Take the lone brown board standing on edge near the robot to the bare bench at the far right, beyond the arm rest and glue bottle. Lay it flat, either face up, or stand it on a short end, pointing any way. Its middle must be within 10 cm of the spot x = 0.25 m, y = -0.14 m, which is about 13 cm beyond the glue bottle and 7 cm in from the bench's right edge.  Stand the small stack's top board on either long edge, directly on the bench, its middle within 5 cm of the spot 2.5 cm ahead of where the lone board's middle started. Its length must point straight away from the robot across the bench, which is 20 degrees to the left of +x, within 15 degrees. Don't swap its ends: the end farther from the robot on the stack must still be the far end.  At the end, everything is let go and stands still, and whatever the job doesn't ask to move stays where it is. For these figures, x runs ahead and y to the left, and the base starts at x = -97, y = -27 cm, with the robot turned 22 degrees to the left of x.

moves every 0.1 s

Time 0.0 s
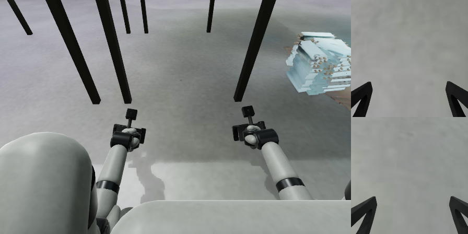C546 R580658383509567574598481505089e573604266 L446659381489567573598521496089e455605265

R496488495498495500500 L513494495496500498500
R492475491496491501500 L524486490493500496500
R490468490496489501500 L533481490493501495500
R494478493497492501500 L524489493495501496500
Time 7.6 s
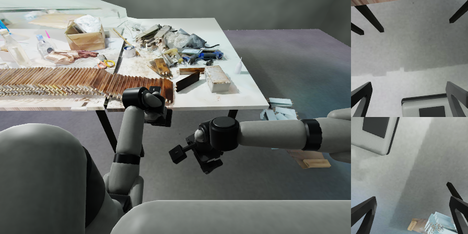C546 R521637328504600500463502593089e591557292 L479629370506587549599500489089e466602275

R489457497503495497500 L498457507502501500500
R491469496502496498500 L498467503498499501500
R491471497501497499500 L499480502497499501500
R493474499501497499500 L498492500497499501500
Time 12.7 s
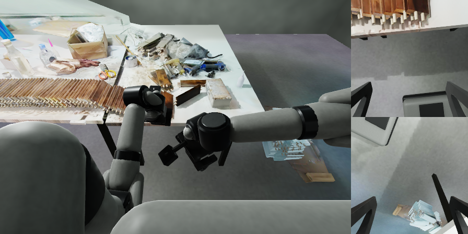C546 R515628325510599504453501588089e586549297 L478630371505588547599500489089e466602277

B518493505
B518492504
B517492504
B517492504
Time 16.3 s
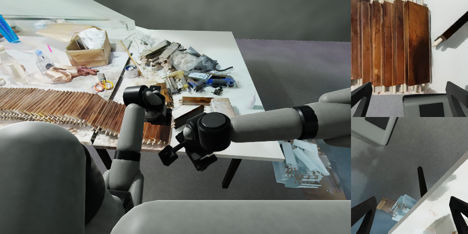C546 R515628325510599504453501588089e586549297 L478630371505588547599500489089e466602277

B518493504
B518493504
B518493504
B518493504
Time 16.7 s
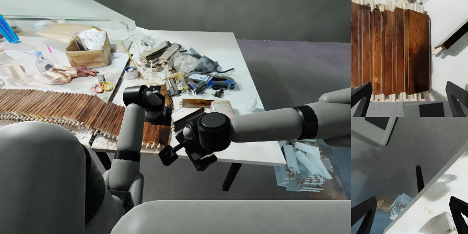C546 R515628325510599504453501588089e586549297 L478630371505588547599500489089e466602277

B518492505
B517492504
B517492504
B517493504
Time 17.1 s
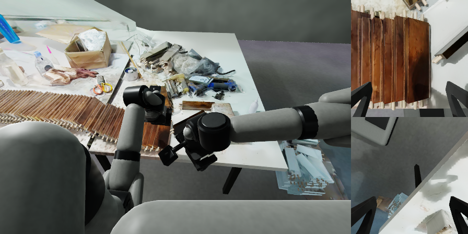C546 R515628325510599504453501588089e586549297 L478630371505588547599500489089e466602277

B518493504
B518493504
B518493504
B518492504
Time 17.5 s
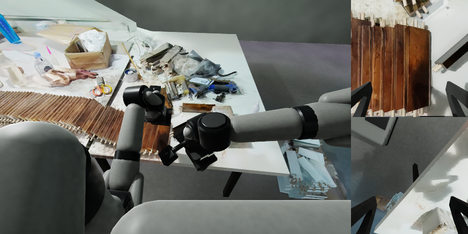C546 R515628325510599504453501588089e586549297 L478630371505588547599500489089e466602277

B518492504
B518492504
B518493504
B518493504
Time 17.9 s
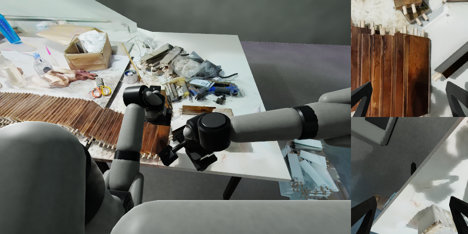C546 R515628325510599504453501588089e586549297 L478630371505588547599500489089e466602277

B518493504
B518492504
B518492504
B518492504
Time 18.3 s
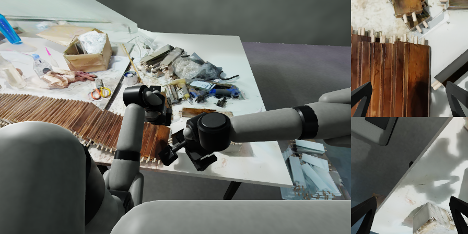C546 R515628325510599504453501588089e586549297 L478630371505588547599500489089e466602277

B518493505
B517493505
B517493504
B517493504
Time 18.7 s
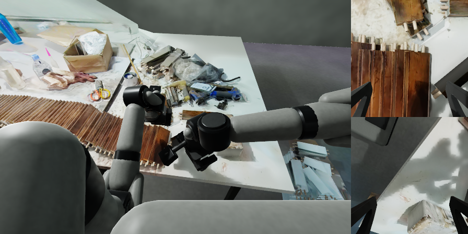C546 R515628325510599504453501588089e586549297 L478630371505588547599500489089e466602277

B518492504
B518492504
B518492504
B518492504
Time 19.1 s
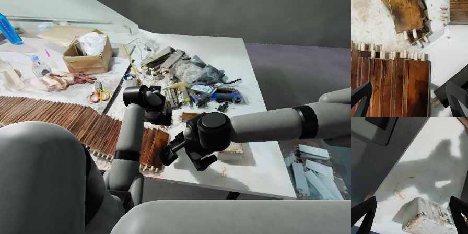C546 R515628325510599504453501588089e586549297 L478630371505588547599500489089e466602277

B518493504
B518493504
B518493504
B518493504
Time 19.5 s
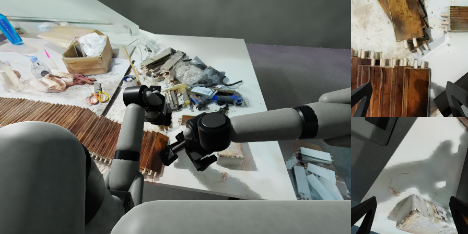C546 R515628325510599504453501588089e586549297 L478630371505588547599500489089e466602277

B518492504
B518492504
B518492504
B518492504
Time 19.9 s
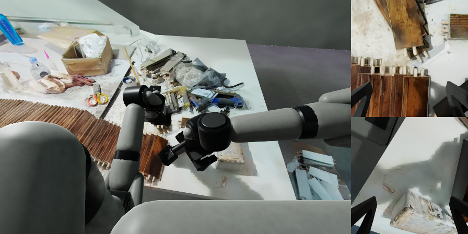C546 R515628325510599504453501588089e586549297 L478630371505588547599500489089e466602277

B517493504
B517493504
B517493505
B518493505
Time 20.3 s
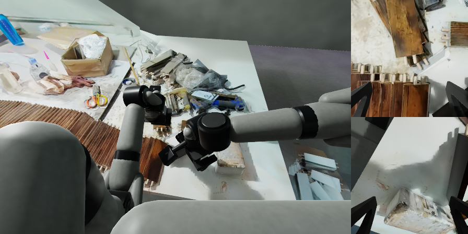C546 R515628325510599504453501588089e586549297 L478630371505588547599500489089e466602277

B518492504
B518492504
B518492504
B518492504
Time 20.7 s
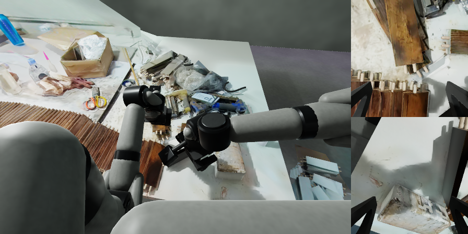C546 R515628325510599504453501588089e586549297 L478630371505588547599500489089e466602277

B518493504
B518493504
B518493504
B517493504
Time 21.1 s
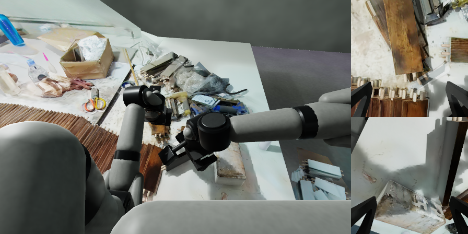C546 R515628325510599504453501588089e586549297 L478630371505588547599500489089e466602277

B517492504
B517492504
B518492504
B518492504
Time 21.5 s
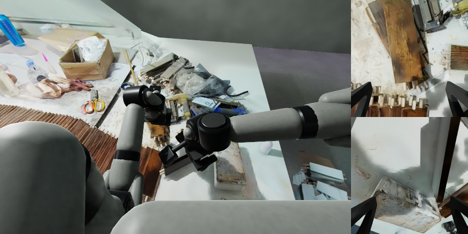C546 R515628325510599504453501588089e586549297 L478630371505588547599500489089e466602277

B518493504
B518493504
B518493504
B518492505
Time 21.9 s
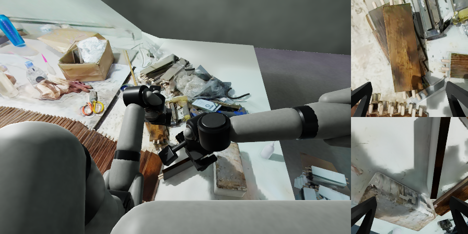C546 R515628325510599504453501588089e586549297 L478630371505588547599500489089e466602277

B518492504
B518492504
B518492504
B517493504
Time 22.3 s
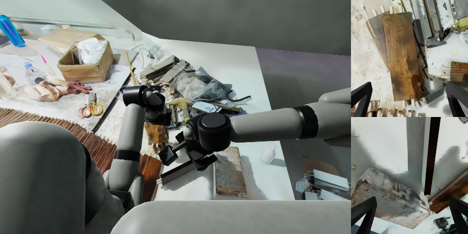C546 R515628325510599504453501588089e586549297 L478630371505588547599500489089e466602277

B517493504
B517493504
B518492504
B518492504
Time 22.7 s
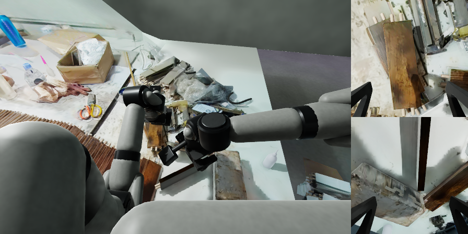C546 R515628325510599504453501588089e586549297 L478630371505588547599500489089e466602277

B518492504
B518492505
B518493504
B518493504
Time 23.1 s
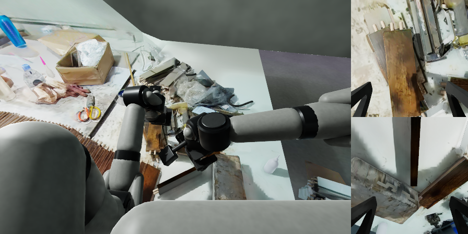C546 R515628325510599504453501588089e586549297 L478630371505588547599500489089e466602277

B513495503
B508496502
hold
hold
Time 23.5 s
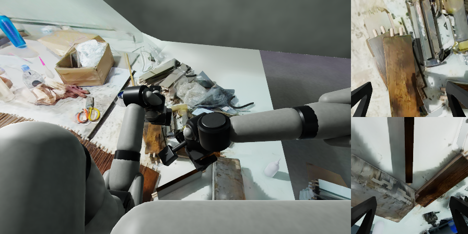C546 R515628325510599504453501588089e586549297 L478630371505588547599500489089e466602277

hold
hold
R497510497502500496483
R495519496504500493483
R492521494504499492492
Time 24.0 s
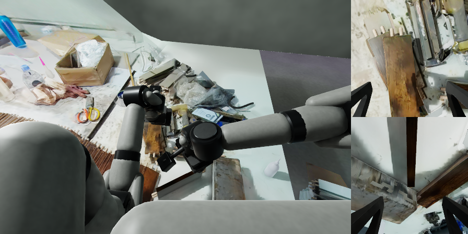C546 R515633324516598507454501589071e581551299 L478630371505588547599500489089e466602277

R493509497502499496500
R494507497502499497483
R497509498502500496483
R496510497502500496492
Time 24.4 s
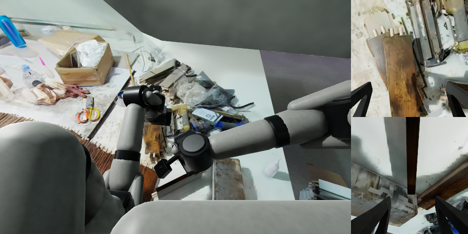C546 R513637323522597510454501589054e575553301 L478630371505588547599500489089e466602277

R495507497502500497500
R496506497
R497506497501499498500
R498506498502500497500
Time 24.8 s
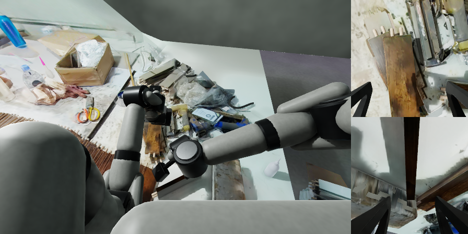C546 R512640323525596512454501589054e572554302 L478630371505588547599500489089e466602277

R497507497501500497500
R496504498
R498501498
hold
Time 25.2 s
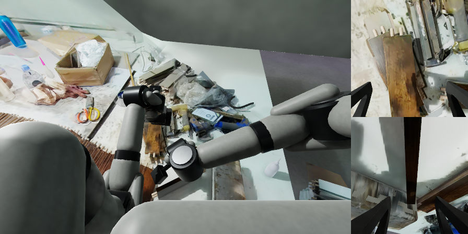C546 R512641322527595513454501589054e569555302 L478630371505588547599500489089e466602277

hold
hold
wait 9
R504507501500500500494
R506514502500500500494
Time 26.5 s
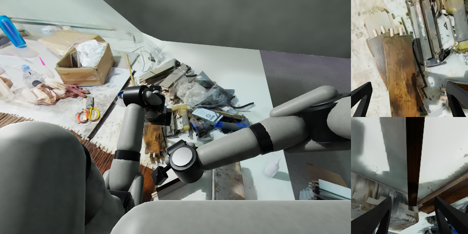C546 R512642322527595513454501589052e569556302 L478630371505588547599500489089e466602277

R506516503
R504510503
R503508503501500500494
R501507503501500500494
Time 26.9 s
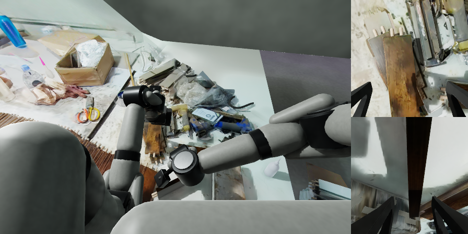C546 R514648322528595513455501590044e569560301 L478630371505588547599500489089e466602277

R500507502
R498506501
R497506501
R497506501
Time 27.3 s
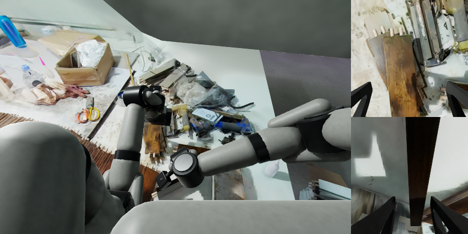C546 R515651322529595512456502590042e569562300 L478630371505588547599500489089e466602277

R498505502
R497501502501498501492
R497498502501499501492
R497498502501499501485
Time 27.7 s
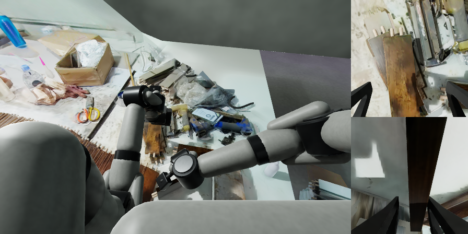C546 R515653322529595513456502590031e569563300 L478630371505588547599500489089e466602277

R497498502500499501485
R497498502500499501485
R498498501500499501487
R498498501501499501489
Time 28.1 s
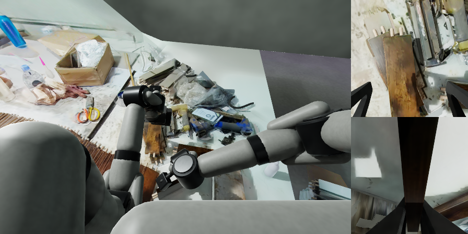C546 R515653322529595513455502589014e569563300 L478630371505588547599500489089e466602277

R498498501501499501491
R499498502501500501494
R499498502500500501494
R499499502
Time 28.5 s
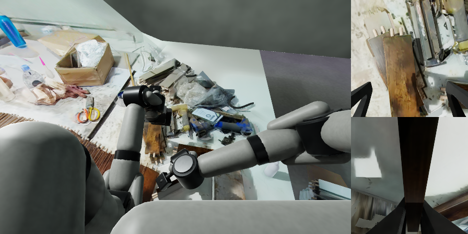C546 R515653322528595513455501589014e569562300 L478630371505588547599500489089e466602277

R499499501
R498498501
R498498501
R499498501
R499498501
R498498501
R498498501
R499498501
R499499501
R499498501
R498498501
R499499501
R499476501
R499453501
R500440505
R505441507
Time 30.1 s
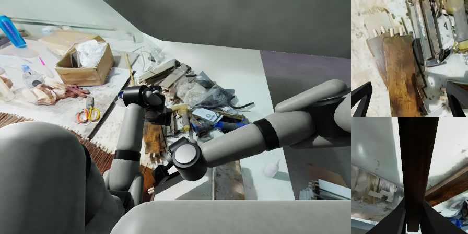C546 R513637322527595514453501588014e572551302 L478630371505588547599500489089e466602277

R517447512504500501490
R526451517506499503490
R535470520507500503490
R536485522507500503490e536480481
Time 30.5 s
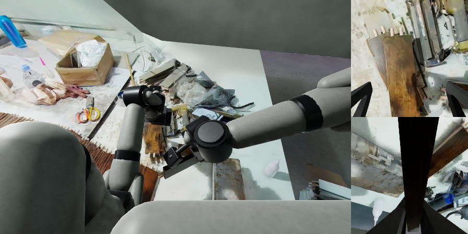C546 R523622327524595521452493587014e583538298 L478630371505588547599500489089e466602277

R535492518506499503490
R534493518506499504490
R534494520507499504490
R535497519507500504490
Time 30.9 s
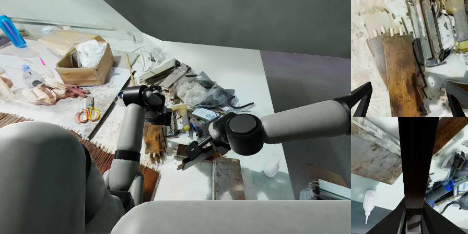C546 R537621334519594528451484586014e596535289 L478630371505588547599500489089e466602277

R534497518507499504490
R533495520508499505490
R534495519508499504490
R534496518507499504490
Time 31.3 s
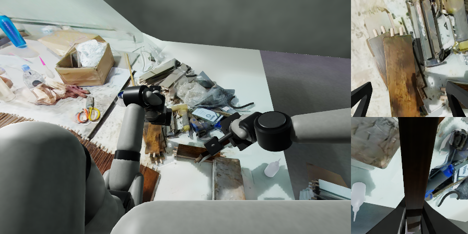C546 R550621340513592538450473582014e605533279 L478630371505588547599500489089e466602277

R534496518506499504490
R535495519507499504490
R537497518507500504490
R536498516506500505490
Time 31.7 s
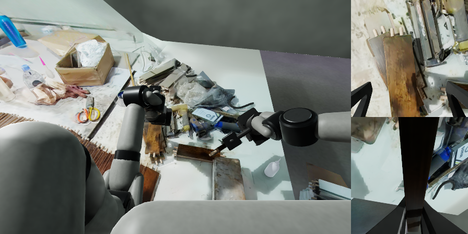C546 R561621347508589546449464578014e610530272 L478630371505588547599500489089e466602277

R535497517506499505490
R535496518506499504490
R535496518506500504490
R534496518507499505490
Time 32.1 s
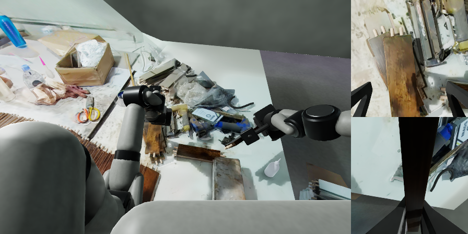C546 R575621354502585553450455574014e613529267 L478630371505588547599500489089e466602277

R534496517507499505490
R535496516506499505490
R533495517507499505490
R534494518507500505490
